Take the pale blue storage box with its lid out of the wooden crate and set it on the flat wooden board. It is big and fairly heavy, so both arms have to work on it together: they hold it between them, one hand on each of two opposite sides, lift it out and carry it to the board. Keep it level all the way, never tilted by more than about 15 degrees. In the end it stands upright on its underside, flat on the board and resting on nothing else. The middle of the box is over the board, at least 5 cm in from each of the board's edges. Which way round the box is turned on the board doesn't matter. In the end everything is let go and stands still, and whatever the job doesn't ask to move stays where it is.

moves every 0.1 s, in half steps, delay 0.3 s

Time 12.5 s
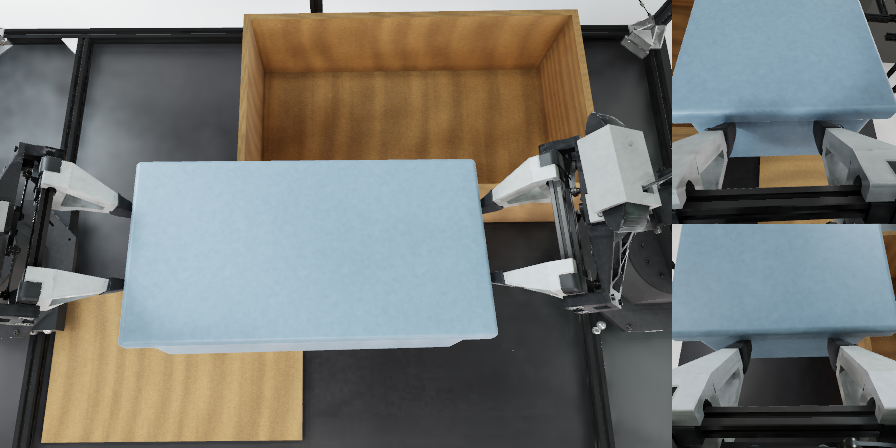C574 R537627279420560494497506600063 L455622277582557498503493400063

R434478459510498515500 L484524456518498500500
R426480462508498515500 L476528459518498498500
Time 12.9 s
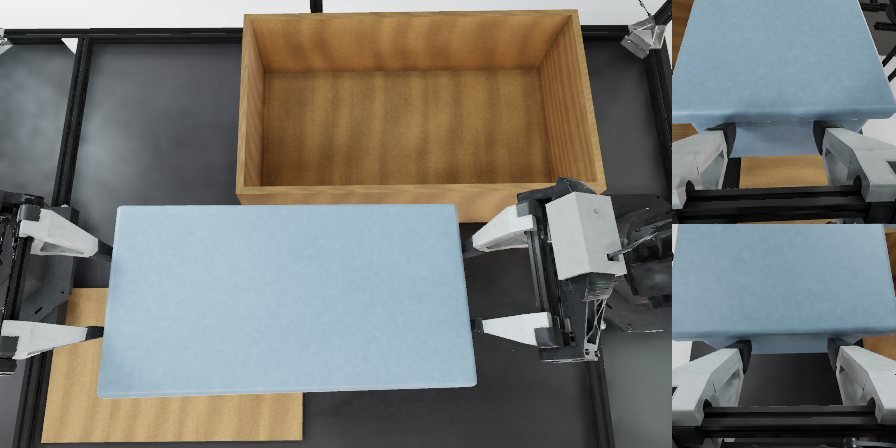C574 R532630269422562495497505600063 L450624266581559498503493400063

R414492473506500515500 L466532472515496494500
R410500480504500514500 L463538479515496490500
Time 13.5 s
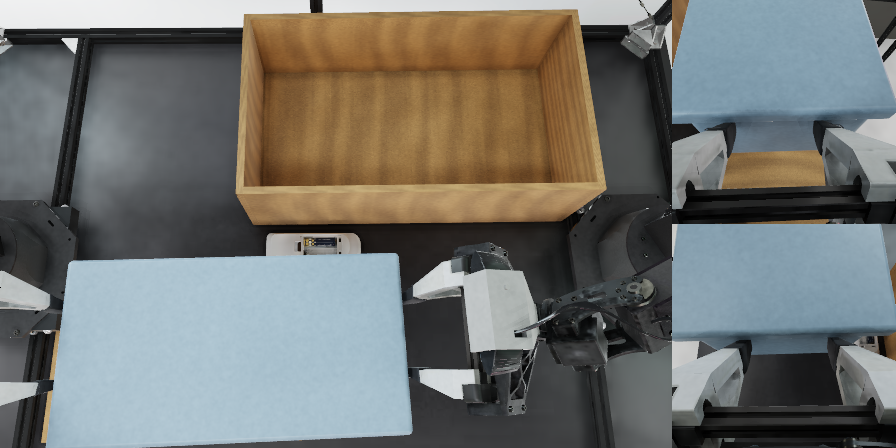C574 R517639258422563496497503600063 L435633255579562499503494400063

R426502504502500514500 L484534498512494486500
R426506508502500514500 L486540500512496486500
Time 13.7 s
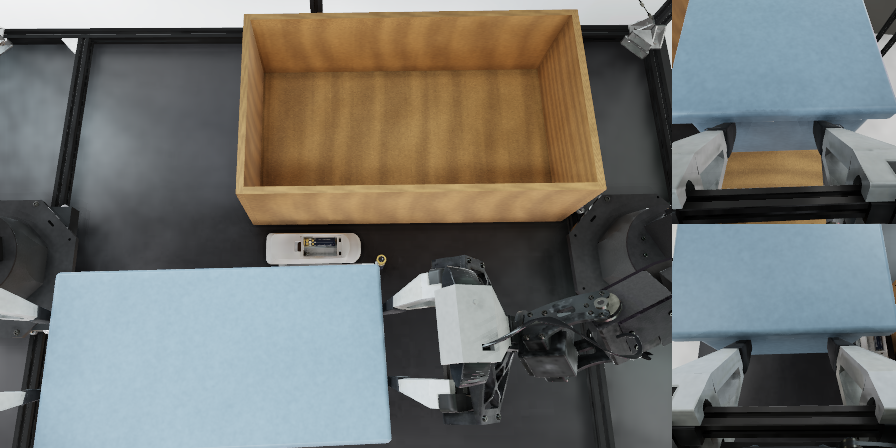C574 R513642256422563496498503600063 L430637254578562499503494400063

R427516512502502512500 L484550502512496486500
R429514516502502512500 L486550504512496484500
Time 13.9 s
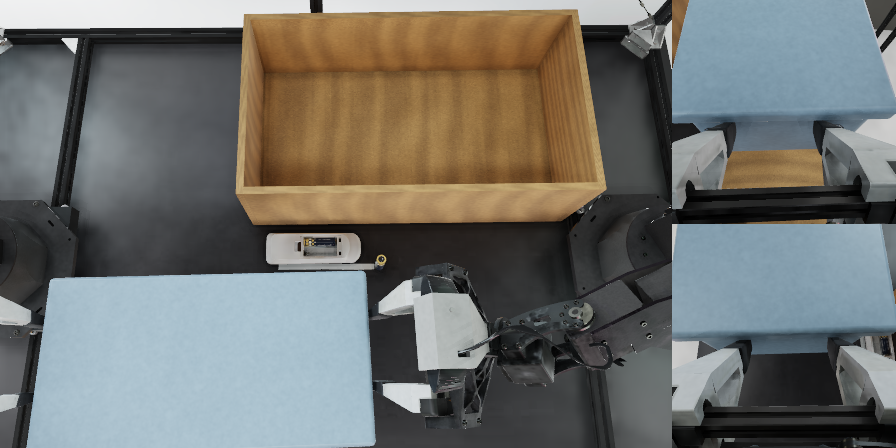C574 R510646255423563496498503600063 L427641253578563499503494400063

R434520521504502512500 L493558507512496484500
R439528524502504512500 L497564508512496486500
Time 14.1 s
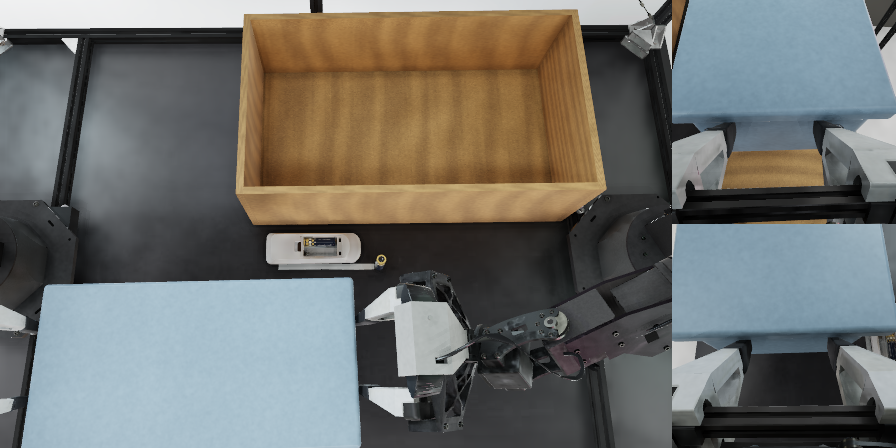C574 R506650254423563496498503600063 L424645252578563499503494400063

R443528528504506512500 L501564510512496486500
R452532533505504509500 L508564511512496486500
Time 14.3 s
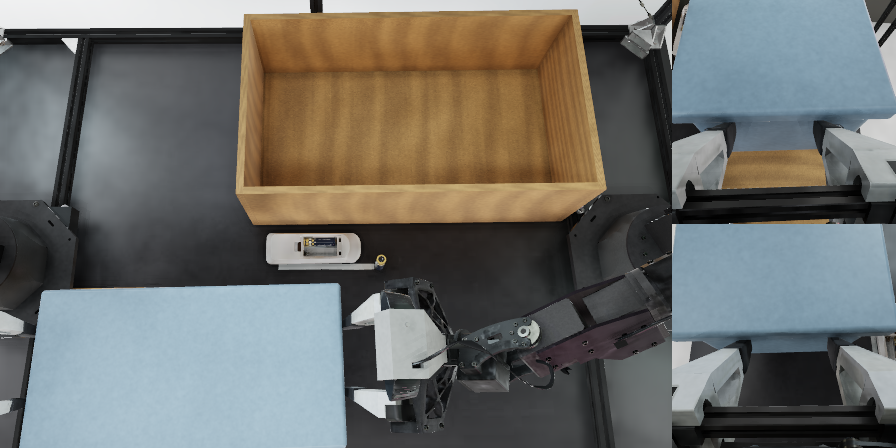C574 R503655254423564497498503600063 L421650251578563499503494400063

R462538535507506507500 L514566514515496488500
R470530532507504507500 L518554514513498488500
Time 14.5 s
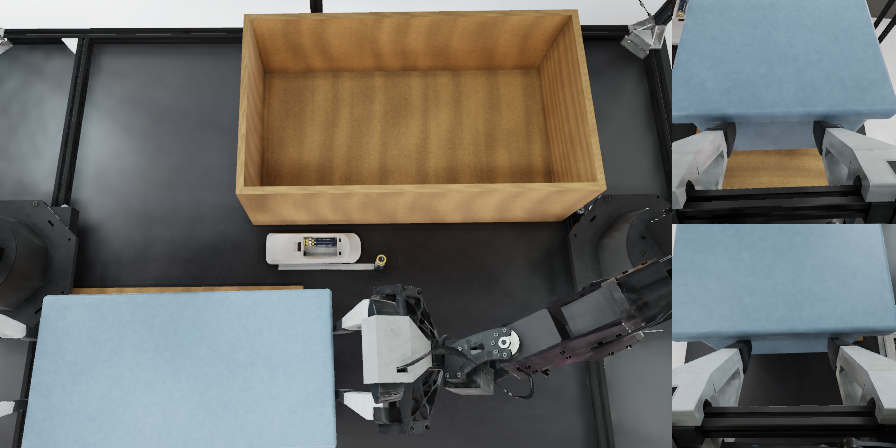C574 R500661253423564497498503600063 L418657251577563499503494400063

R478522529507502507500 L520542513513500490500
R481510523505500507500 L520530511513502488500
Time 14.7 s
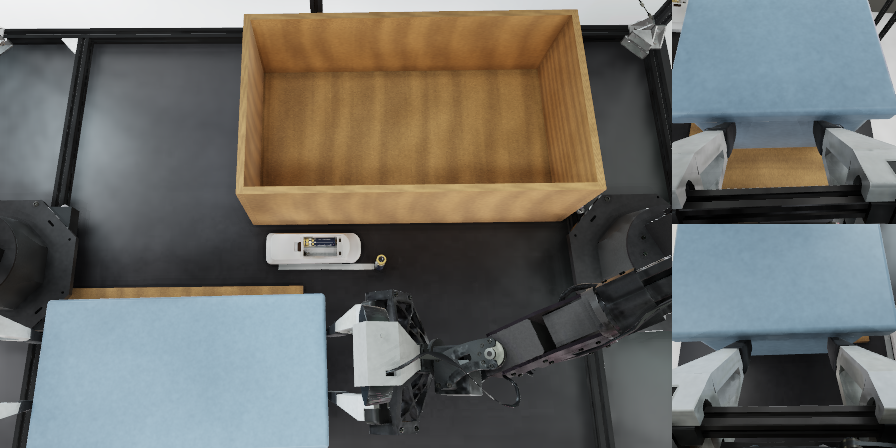C574 R499666252423564497499503600063 L416663250577564499504495400063

R483504523505500505500 L522524511513502488500
R485502520505500505500 L522518511513502488500
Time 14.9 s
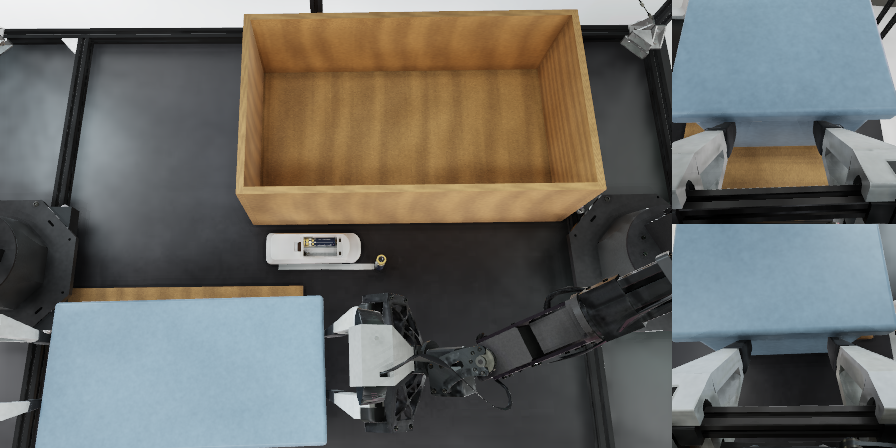C574 R498671253423564498499502600063 L415668251576565500504495400063

R489506520 L520514513513502488500
R498504516504500501500 L514508512511502488500
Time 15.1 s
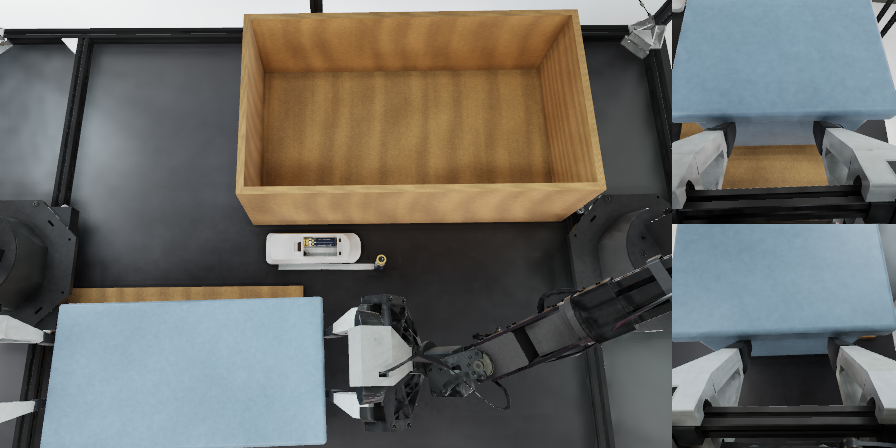C574 R498673252423563498499502600063 L415671250576565500504496400063

R504498516 L508504511509502491500
R516494516 L495498511511502490500
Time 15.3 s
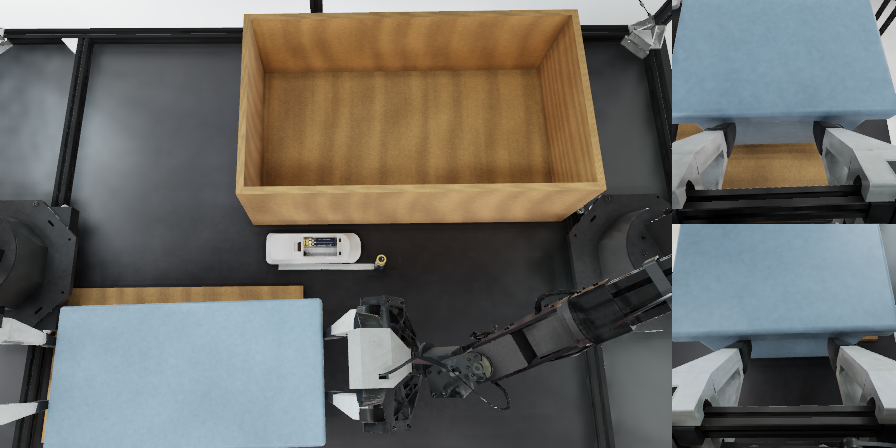C574 R498674252422563497498502600063 L415673250576566499502496400063

R526488517 L483494510511502490500
R542470510 L469480508511502490500
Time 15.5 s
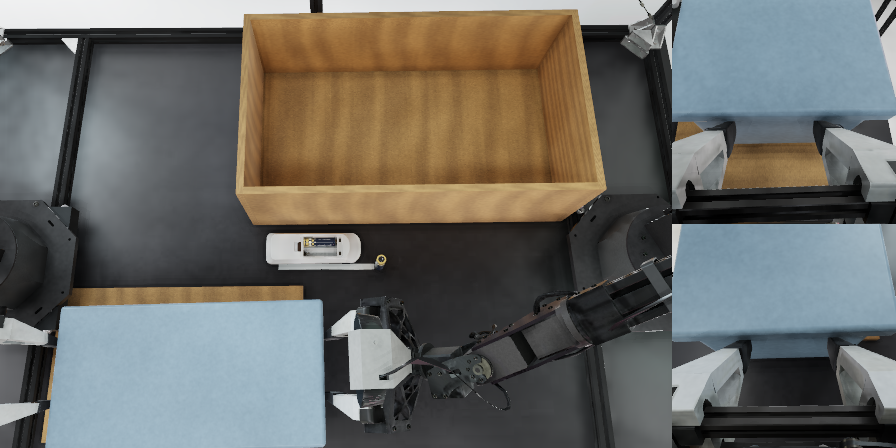C574 R498674252422563498498502600063 L415673250576565500503496400063

R551460507 L456470504509504493500
R551438501503496504500 L458448504509504493500
